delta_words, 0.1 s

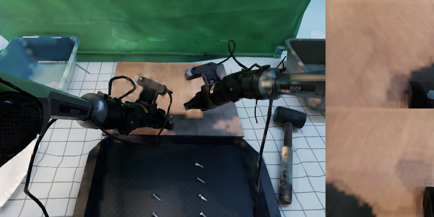R 121 502 484, -24 81 53, 91 -1 42, 0. L 0 503 434, 35 70 62, 87 1 -50, 18. Camera 531, 2 74 67, 100 -3 0

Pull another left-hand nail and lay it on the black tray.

R right 1 down 9 near 2 L near 1 close 18
